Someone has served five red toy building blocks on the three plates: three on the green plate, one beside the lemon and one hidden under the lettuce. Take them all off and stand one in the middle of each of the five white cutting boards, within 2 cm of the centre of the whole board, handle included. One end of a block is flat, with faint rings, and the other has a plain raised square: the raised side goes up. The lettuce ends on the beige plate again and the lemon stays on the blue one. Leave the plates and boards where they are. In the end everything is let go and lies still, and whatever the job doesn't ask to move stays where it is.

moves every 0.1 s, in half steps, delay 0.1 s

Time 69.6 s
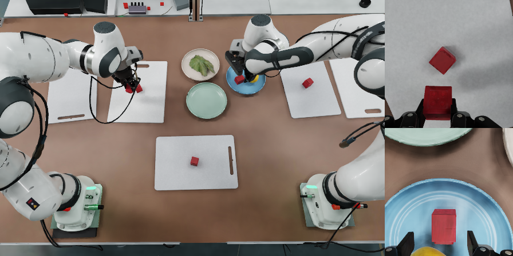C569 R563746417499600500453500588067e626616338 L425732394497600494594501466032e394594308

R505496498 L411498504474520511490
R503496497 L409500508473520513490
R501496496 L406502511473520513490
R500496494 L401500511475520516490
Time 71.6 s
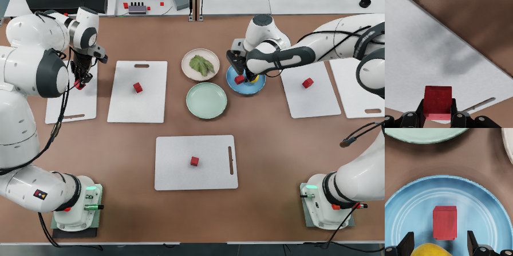C569 R564745417499600501454499589067e627615338 L360740404459579455573499432032e394616338

L434498509486516520490
L446494507487512516490
L448492506490512515490
L454490503490510515490
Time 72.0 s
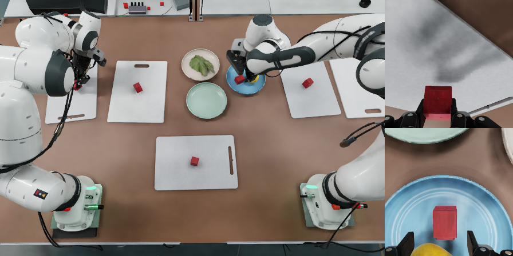C569 R564745417499600501454499589067e627615338 L354744406453575453570499428032e394621341

L455486504490510513490
L458486503490508513490
L460484504490508513490
L460484504492508514490
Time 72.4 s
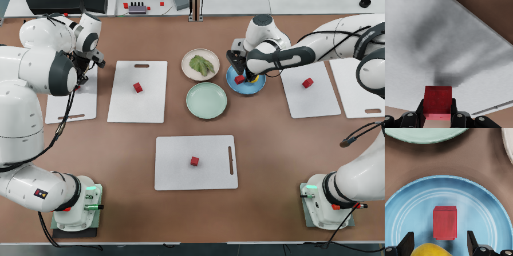C569 R564745417499600501454499589067e627615338 L351746406450573453568499427032e394624343

L461484502493508512490
L463484501493508512490
L470480501494508510490
L473478502494508510490
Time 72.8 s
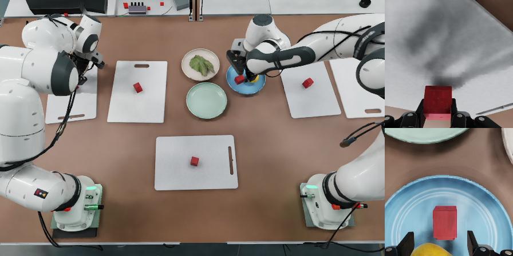C569 R564745417499600501454499589067e627615338 L349747406448571452568500426032e394625344

L476476501495506509490
L478476502495506509490
L478476500495506509490
L479476498495506509490
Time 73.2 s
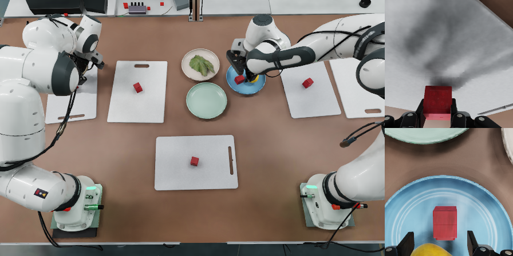C569 R564745417499600500454499589067e627615338 L348747407448571452567500426032e394626345

L482480497496504509490
L490486498498502506490
L494490498
L501494498
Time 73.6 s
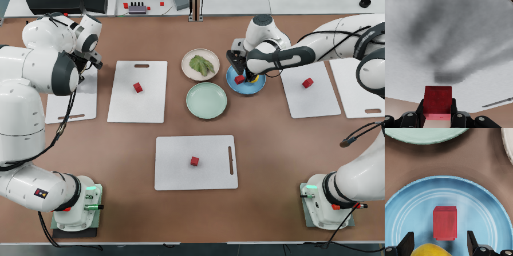C569 R564745417499600500454499589067e627615338 L346745407445568452566500425032e394626345

hold
hold
hold
hold
hold
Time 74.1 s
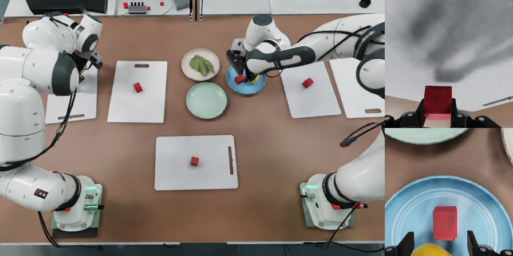C569 R564745417499600500454499589067e627615338 L346744407444568452565500424032e394626344

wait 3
R497502503506502490500 L498510499
R493502506511502478500 L497518503
R493512506511502478500 L496530505
R496522505510502480500 L495540507
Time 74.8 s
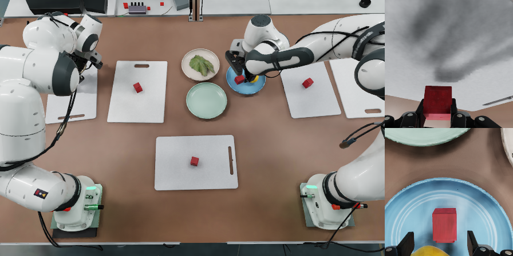C569 R563745417501600502455499589067e625615338 L346744407444567452565501424032e395626345

R500532506508502486500 L496542509
R507542509506500490500 L498540512
R510540513505500491500 L499534514
R507536516505500491500 L500528517
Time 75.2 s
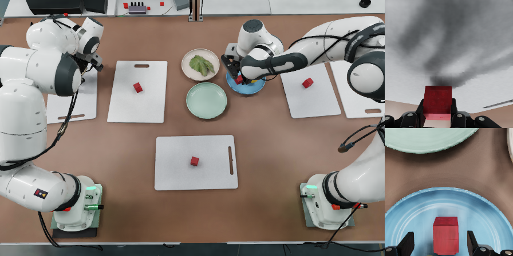C569 R561748415505600503455500589067e622616337 L345747406443566451565500424032e395628345

R506528517505500493500 L502522518505498498490
R504520519507500494500 L502520518505498498490
R504514519507500494500 L502520516505498498490
R504512519507500494500 L501522515505498498490
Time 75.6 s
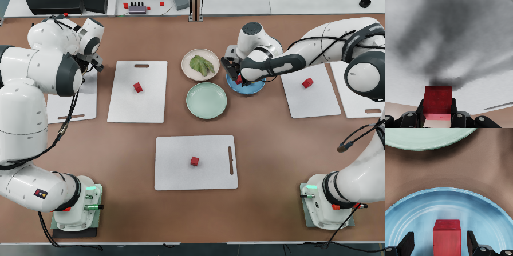C569 R561751415505600502455500589067e621618339 L345748406443566451565500424032e395628346

R504512519507500492500 L502520511505498498535
R504512517507500492500 L503518508503498497535
R501514513505500493460 L504482501501498498535
R499510508503500497460 L504444500501498498527
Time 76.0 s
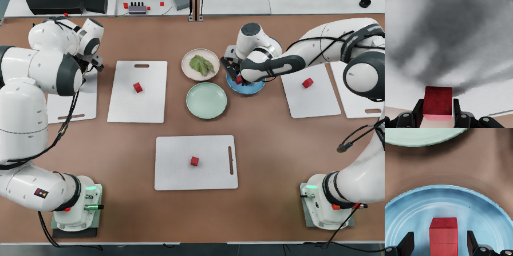C569 R562752416507600504455499589067e621618339 L344750408443567453565501424046e394629347

R500506506501500498460 L505438498501498498514
R503502503500500500460 L504434491510498487500
R504498501500500500465 L501440486518500475500
R505500498500500500468 L499452476525500464500
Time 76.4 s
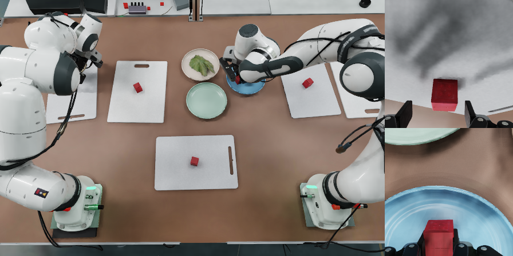C569 R561753417508600505455499589032e620619340 L345746411444570455565503424067e393627345

R501500496500500500468 L500460466530500456500
R501470496500500500468 L505470455532500450500
R501440496 L510476452532502450500
R501438496 L517480451522504461500
